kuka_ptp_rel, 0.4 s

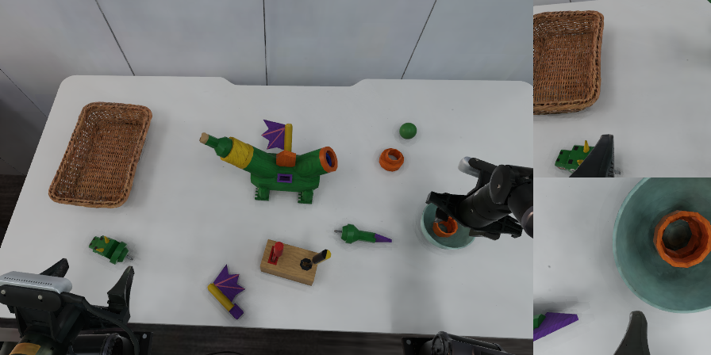R joints -13 82 -46 -3 50 14, 248 -367 135, 8 -3 -100, -42 -91 -1, 63. L joints 2 1 -28 -8 62 9, 115 281 288, 86 -9 -51, -11 -99 -1, 99. Camera -3 -1 855, 44 3 -90, 1 -100 -3

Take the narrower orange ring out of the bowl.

R: PTP_REL {A1 -1.77, A2 11.15, A3 -3.05, A4 0.02, A5 -3.95, A6 1.50}
R: GRIP(62.3)
